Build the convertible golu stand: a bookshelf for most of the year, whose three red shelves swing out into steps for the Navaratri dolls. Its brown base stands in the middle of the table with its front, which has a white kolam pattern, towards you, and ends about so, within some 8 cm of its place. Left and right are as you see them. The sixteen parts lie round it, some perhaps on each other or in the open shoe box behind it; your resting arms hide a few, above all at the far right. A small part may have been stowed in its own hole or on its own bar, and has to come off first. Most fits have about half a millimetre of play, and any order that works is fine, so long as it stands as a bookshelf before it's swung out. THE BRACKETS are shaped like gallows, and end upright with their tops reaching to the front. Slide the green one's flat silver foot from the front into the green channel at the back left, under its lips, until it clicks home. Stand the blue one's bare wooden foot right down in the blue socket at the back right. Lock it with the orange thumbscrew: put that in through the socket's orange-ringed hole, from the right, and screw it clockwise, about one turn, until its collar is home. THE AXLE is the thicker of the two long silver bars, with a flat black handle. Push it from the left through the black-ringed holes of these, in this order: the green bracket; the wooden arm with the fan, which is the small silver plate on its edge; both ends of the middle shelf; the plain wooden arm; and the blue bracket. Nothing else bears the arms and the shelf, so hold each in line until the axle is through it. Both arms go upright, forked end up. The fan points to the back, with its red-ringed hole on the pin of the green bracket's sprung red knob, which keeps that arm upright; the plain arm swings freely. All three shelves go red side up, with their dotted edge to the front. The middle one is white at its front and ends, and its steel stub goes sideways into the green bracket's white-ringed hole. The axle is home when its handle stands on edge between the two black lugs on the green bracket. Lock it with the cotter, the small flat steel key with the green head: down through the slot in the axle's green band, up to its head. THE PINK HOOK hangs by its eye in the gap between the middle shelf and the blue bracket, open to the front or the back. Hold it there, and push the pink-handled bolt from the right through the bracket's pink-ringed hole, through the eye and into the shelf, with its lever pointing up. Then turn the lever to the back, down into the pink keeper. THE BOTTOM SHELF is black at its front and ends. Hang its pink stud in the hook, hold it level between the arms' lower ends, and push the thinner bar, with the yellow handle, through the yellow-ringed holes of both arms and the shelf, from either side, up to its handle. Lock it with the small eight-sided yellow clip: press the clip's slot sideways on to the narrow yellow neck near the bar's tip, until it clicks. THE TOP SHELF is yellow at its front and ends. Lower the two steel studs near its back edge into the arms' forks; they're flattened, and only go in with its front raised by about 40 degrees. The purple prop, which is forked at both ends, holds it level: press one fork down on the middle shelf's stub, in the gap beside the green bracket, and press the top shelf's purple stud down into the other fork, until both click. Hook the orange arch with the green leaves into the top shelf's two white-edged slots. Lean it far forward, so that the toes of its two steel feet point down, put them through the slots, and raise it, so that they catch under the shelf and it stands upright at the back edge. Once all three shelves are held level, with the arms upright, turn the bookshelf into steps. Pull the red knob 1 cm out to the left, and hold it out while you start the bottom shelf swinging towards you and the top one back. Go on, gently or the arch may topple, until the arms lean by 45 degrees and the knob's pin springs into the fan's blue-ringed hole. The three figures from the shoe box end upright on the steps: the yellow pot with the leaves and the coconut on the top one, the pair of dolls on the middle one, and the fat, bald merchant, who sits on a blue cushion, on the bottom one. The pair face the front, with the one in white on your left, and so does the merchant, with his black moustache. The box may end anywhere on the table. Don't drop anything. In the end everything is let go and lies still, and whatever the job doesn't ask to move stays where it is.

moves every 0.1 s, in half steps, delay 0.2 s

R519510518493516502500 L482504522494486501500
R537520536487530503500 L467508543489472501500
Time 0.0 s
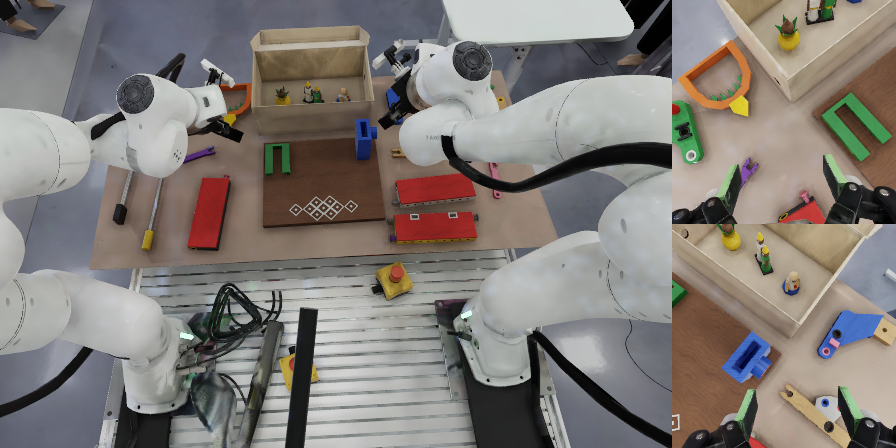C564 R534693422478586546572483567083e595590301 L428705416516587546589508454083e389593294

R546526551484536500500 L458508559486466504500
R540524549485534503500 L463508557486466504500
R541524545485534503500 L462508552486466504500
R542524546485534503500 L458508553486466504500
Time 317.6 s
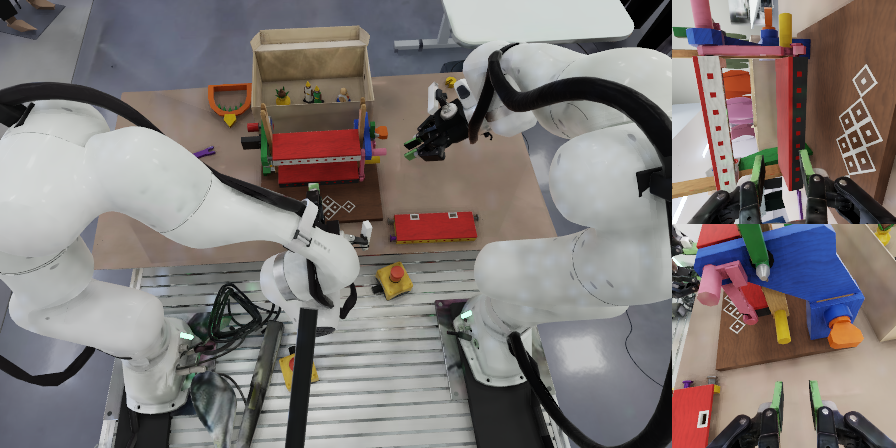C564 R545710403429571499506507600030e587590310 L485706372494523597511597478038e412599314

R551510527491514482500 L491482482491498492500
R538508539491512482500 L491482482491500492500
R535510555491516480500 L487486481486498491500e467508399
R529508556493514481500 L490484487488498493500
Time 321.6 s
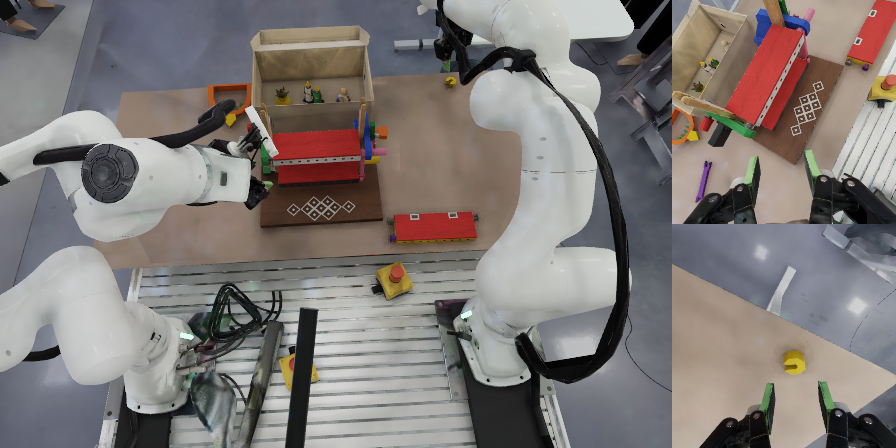C564 R585717486515597480580500560049e588639381 L461667358530582549561523424048e339616265

R496502502
hold
hold
hold
hold
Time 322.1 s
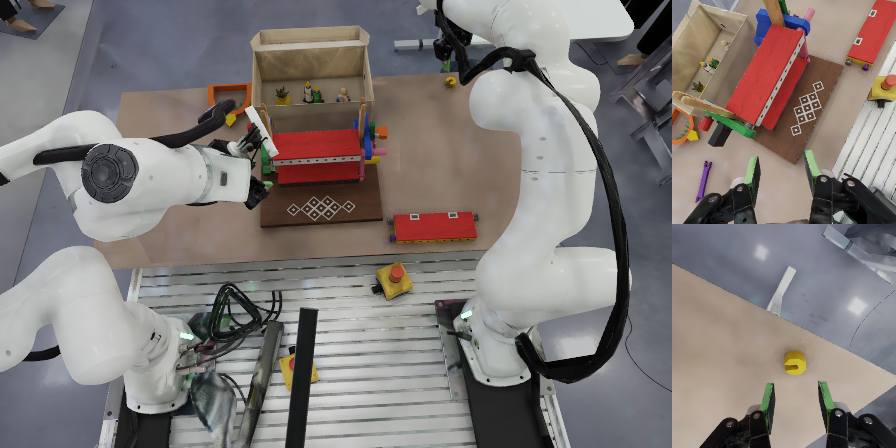C564 R584717486515597480580500561049e588639381 L461667358530582549561523424048e339616265

hold
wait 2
R504522495
R506540492500498497500
R506542490500496497500
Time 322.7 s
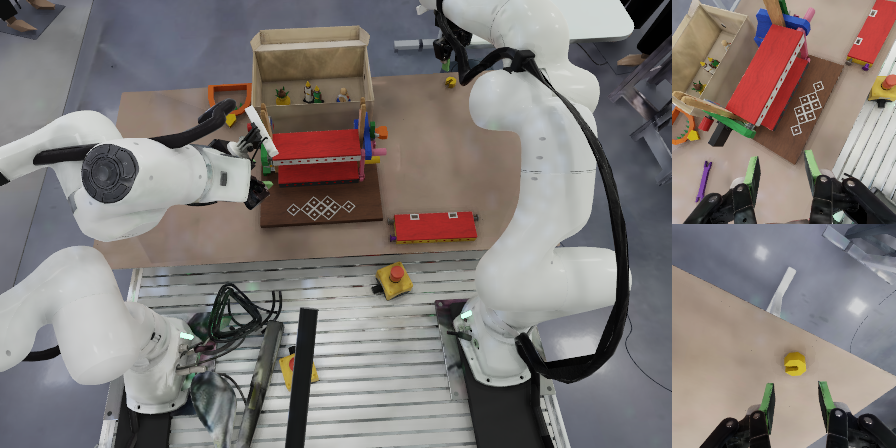C564 R584718486515597480580500561049e588639381 L461667358530582549561523424048e339616265

R504528493
R504516493
R505520494
R505518494500498500500
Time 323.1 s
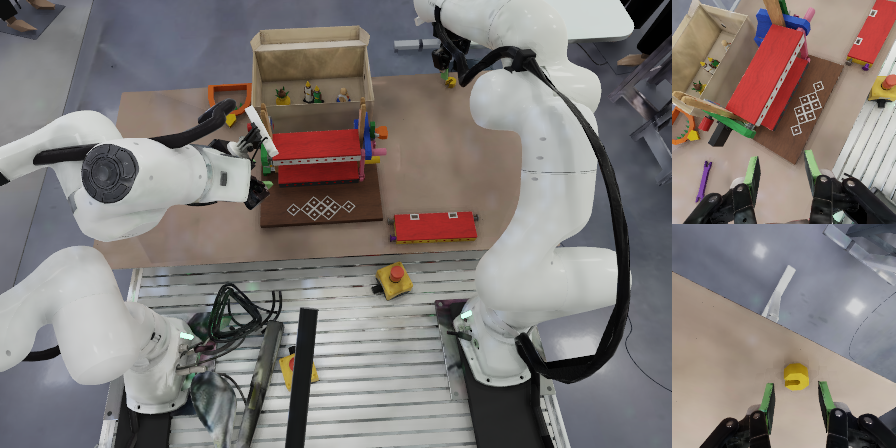C564 R585725485516597480578499562049e588639381 L461667358530582549561523424048e339616265

R503508497
R504508495
R504510495
R505514494
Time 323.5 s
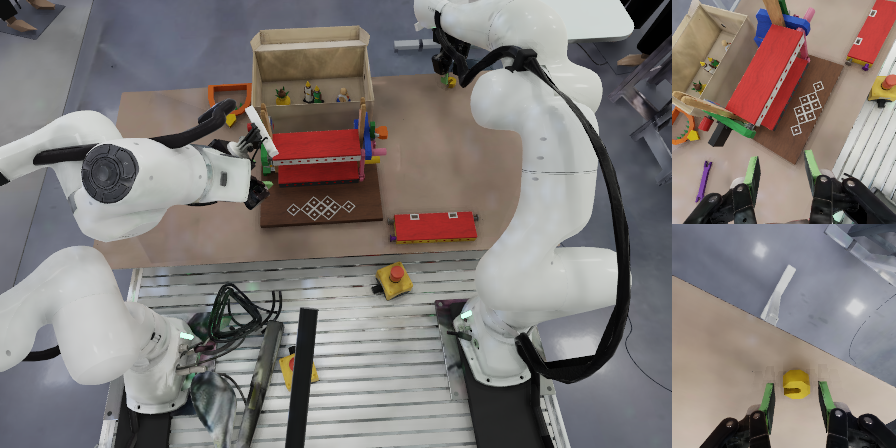C564 R585729484516597480578500563049e588638381 L461667358530582549561523424048e338616265

R504512495
R503506497500500500460
R501502498500500500460
R501498498500500500460
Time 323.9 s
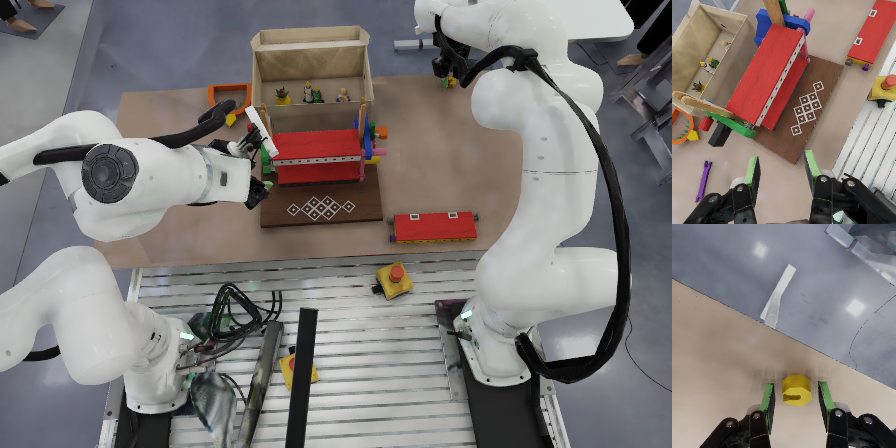C564 R586731484516597480578500563047e589638381 L461667358530582549561523424048e338616265

R501498498500500500464
R501498498500500500471
R501498498500500500471
R501498498500500500471
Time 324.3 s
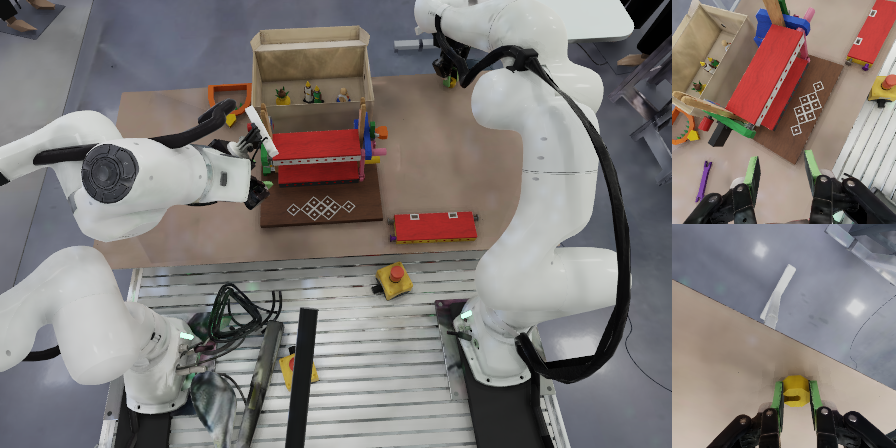C564 R586731484516597480578500563029e589638381 L461667358530582549561523424048e338616265

hold
hold
hold
hold
hold
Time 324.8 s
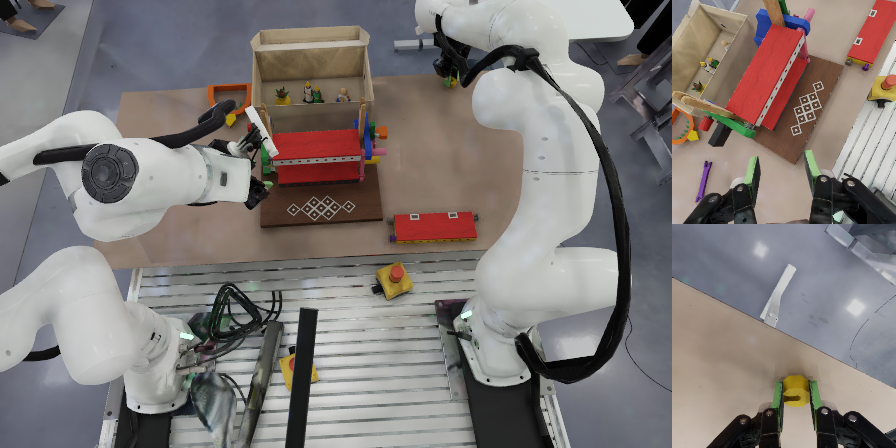C564 R586731484516597480578500563029e589637380 L461667358530582549561523424048e338617266

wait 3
R493472496502498501490 L493490512492498494500
R488442493503498503490 L487480525485498487500
R485422490503498505490 L483472533480500483500
R492456491 L492484516488502490500
R476480485505494509490 L491486514488502490500
R455482476508492515490 L489482519485500487500
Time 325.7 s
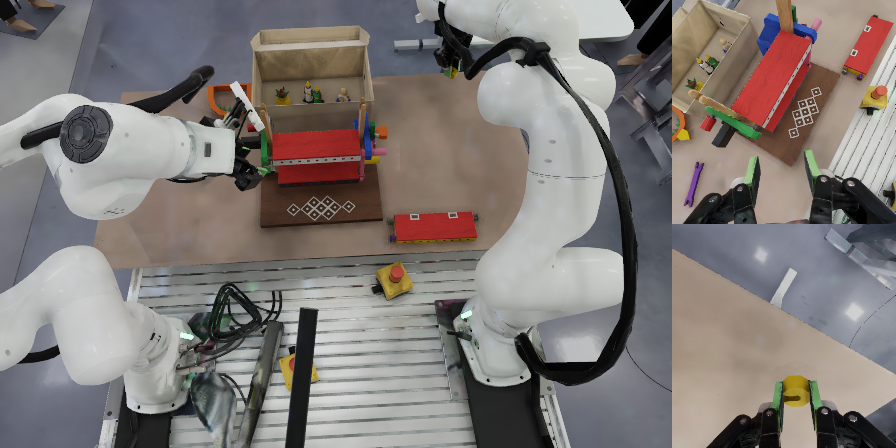C564 R584720483514597483577500564029e589630376 L459664363536583541563511423048e336617268

R441458464512490520490 L482472531480500483500
R468468473507494514490 L492482516488502490500
R471484478508494512490 L493484515488502490500
R457484477510492516490 L491482521485498487500
